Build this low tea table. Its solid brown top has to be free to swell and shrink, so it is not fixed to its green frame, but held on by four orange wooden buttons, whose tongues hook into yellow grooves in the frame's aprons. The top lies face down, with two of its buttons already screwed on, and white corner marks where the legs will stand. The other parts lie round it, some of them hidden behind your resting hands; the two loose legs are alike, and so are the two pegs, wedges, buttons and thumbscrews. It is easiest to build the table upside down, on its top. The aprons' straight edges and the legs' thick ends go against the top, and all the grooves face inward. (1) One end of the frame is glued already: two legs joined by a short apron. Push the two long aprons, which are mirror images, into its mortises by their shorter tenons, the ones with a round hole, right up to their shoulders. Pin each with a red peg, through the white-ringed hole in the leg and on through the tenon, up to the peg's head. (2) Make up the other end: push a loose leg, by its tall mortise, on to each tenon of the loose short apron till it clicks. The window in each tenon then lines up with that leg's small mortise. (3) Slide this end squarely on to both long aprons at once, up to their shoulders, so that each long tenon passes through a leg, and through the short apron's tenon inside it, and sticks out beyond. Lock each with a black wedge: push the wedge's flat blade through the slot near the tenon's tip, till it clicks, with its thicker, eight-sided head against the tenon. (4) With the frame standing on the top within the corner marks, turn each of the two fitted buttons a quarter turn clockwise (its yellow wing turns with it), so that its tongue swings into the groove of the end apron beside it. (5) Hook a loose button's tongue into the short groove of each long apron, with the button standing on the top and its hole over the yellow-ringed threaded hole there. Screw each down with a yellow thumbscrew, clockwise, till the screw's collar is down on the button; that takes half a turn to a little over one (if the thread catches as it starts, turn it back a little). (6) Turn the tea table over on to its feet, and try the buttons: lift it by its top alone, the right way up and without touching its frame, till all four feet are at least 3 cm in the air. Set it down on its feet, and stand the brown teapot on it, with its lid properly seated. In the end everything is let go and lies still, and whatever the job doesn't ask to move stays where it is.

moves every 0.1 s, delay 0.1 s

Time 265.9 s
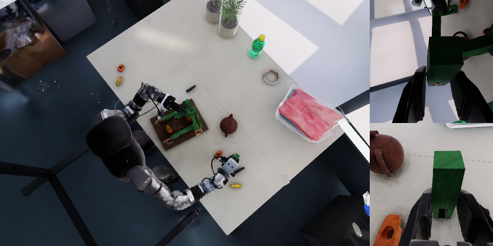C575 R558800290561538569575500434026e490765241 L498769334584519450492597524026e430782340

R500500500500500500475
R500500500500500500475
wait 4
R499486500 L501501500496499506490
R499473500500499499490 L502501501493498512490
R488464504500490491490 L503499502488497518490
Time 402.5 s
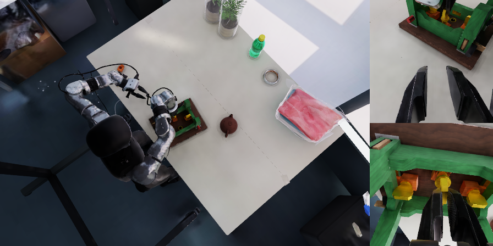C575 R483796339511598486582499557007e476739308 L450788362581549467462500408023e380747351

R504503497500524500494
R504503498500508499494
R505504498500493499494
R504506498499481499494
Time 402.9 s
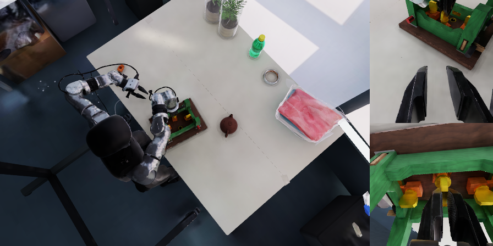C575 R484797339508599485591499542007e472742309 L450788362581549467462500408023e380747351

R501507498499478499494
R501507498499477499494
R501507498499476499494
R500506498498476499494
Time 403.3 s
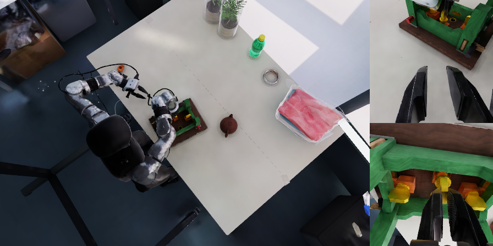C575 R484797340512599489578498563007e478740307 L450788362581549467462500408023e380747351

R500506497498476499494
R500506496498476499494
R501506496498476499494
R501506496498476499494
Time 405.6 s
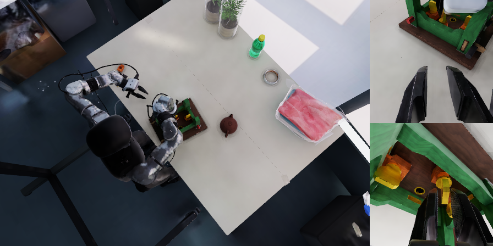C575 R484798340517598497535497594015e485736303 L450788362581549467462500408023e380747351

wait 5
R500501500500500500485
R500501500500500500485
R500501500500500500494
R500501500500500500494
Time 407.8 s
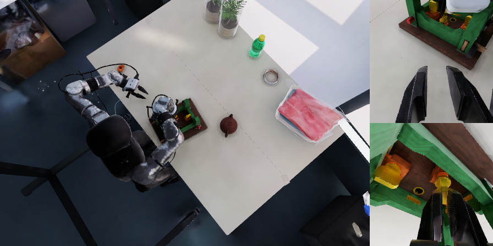C575 R484798340518598499533495594007e486736302 L450788362581549467462500408023e380747351

R502501496
R502501496
R502501496
R502501497
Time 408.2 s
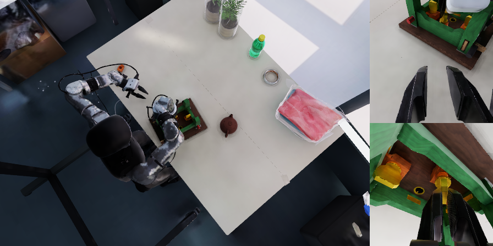C575 R484798340518598499534495594007e486736302 L450788362581549467462500408023e380747351

R501501498
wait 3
R500500499
R500499500
R500499499
R499500498
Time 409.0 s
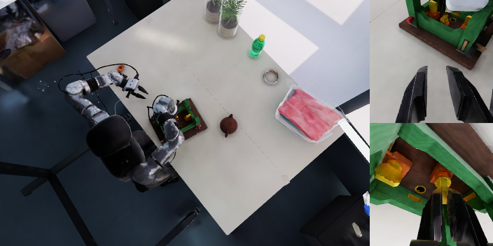C575 R485798339518598498535496594007e486736302 L450788362581549467462500408023e380747351

hold
hold
hold
hold
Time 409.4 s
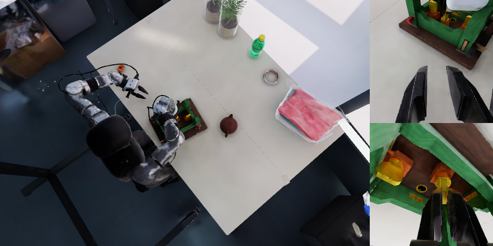C575 R485798338518598497536496593007e486736302 L450788362581549467462500408023e380747351

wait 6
R499499501500507500494
R499500501500515500494
R498501501500522501494
R499501501501523501494
R499501501501523501494
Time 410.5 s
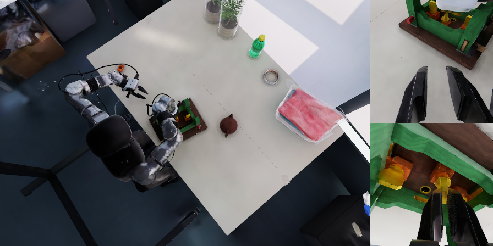C575 R485798338518598493552497585007e484737303 L450788362581549467462500408023e380747351

R498501501501522501494
R498502502501522501494
R498502502501522501494
R498501502501507501494
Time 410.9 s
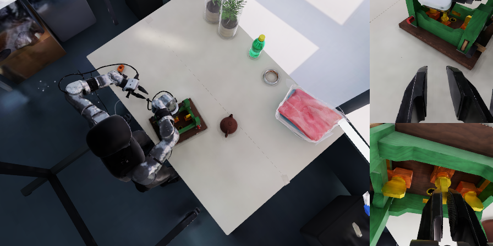C575 R485798338515598489574496567007e481739305 L450788362581549467462500408023e380747351

R498501502501490501494
R498501502500478500494
R497502502500475499494
R497502502500474499494
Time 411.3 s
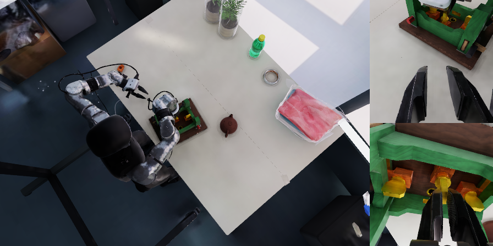C575 R485798338515598490569497572007e482739305 L450788362581549467462500408023e380747351

R497502502501474499494
R498502502500474499494
R497502502500474499494
R498502502500482500494
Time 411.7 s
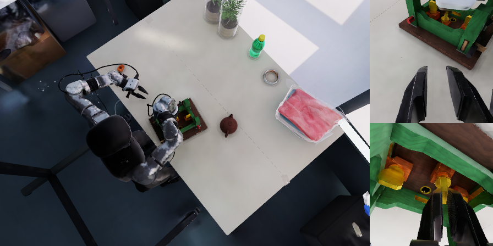C575 R485798338517598495547497588007e485737302 L450788362581549467462500408023e380747351

R498502502500490500494
R498502502500496500494
R498501501
R500500500500500500494
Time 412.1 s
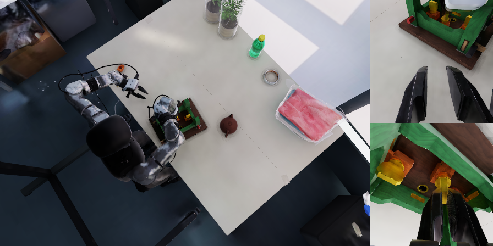C575 R485798338517598496538497593007e486736301 L450788362581549467462500408023e380747351

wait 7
R500500500500499500514
R500500500500499500508
hold
R499498504
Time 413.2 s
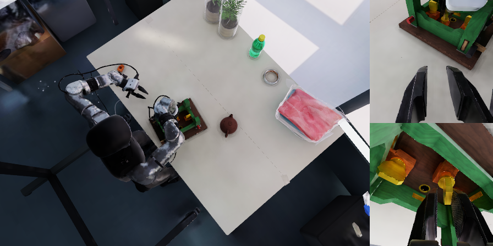C575 R486799337517598495538499593016e487736301 L450788362581549467462500408023e380747351

R499498504
R499498503
R499498503
R499498502
hold
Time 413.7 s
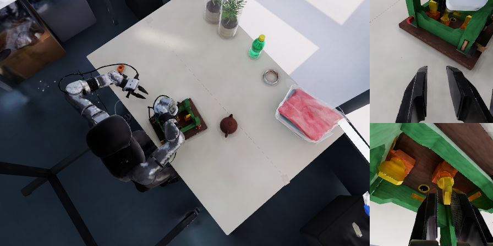C575 R485798338517598495537498593015e486736301 L450788362581549467462500408023e380747351

hold
hold
hold
R500500500500500500485
R500500500500500500485
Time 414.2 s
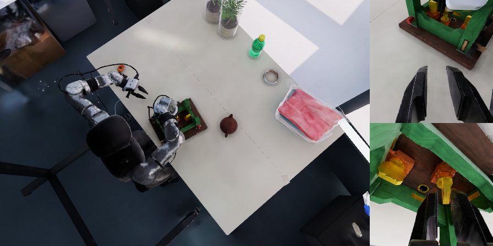C575 R485798338517598496537498593011e486736301 L450788362581549467462500408023e380747351

R500500500500500500494
R500500500500500500494
R500500500500500500494
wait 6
R499500501
R497500503
R498500503
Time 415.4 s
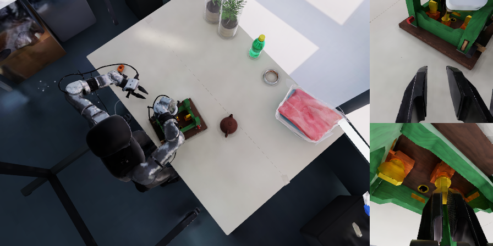C575 R485798338517598496537498593007e486736302 L450788362581549467462500408023e380747351

hold
hold
hold
hold
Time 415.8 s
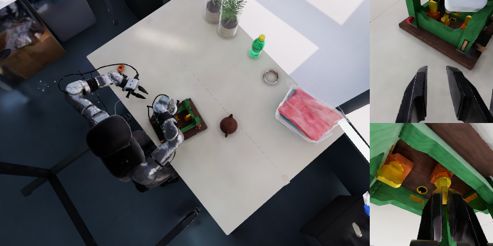C575 R485798339517598496537497593007e485736302 L450788362581549467462500408023e380747351

hold
R500500500500508500494
R500501499500516500494
R501503499500523500494
R502505498500524500494
R502506498500524501494
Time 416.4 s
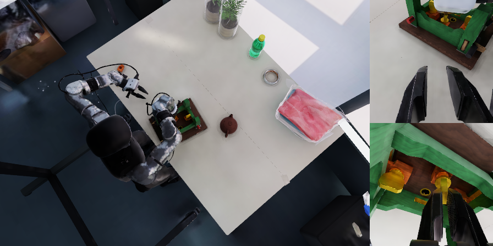C575 R484798339516598493553497585007e483738304 L450788362581549467462500408023e380747351

R502506498500524500494
R502506499500523500494
R502505499500523499494
R502504499500507499494
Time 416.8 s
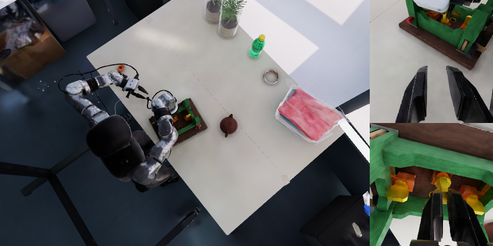C575 R484798339513598488575498566007e480740306 L450788362581549467462500408023e380747351

R503503499500491499494
R502503499500479499494
R502505499500476499494
R502507499500475498494
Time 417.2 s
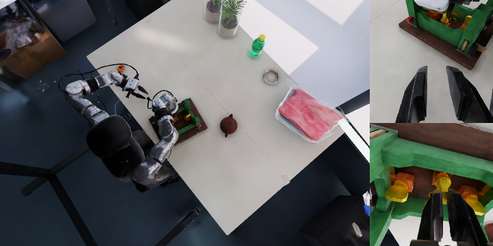C575 R484798339513599490570498571007e481739305 L450788362581549467462500408023e380747351

R501507499499475498494
R501507499499475498494
R501506499499475499494
R500506499499482499494
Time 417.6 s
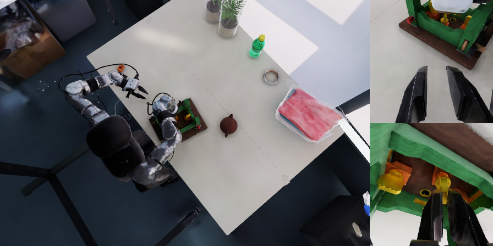C575 R485798339516599494548497587007e484738303 L450788362581549467462500408023e380747351

R500506498499490499494
R500505498500496499494
R500505498
R500500500500500500494
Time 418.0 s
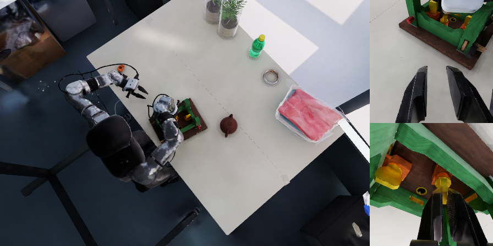C575 R485798339517598496539497592007e485737302 L450788362581549467462500408023e380747351

hold
hold
hold
hold
